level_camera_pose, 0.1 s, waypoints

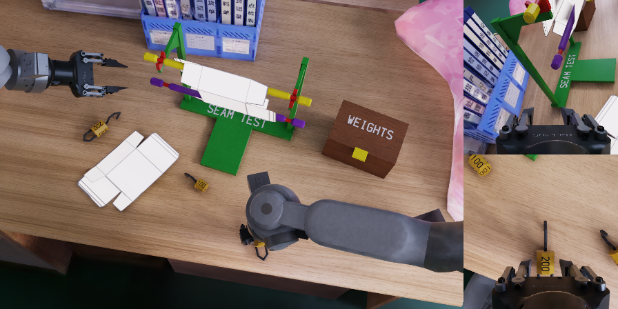R 61 1142 276, -2 100 9, 98 0 21, 43. L -232 965 584, 71 63 31, 4 41 -91, 44. Camera 1163, 0 92 39, 100 0 0
R515786319498600509598500521043 L442741396571563531504541409044

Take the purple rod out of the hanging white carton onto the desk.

R515786319497600509598501521044 L455738392578556527488555417044
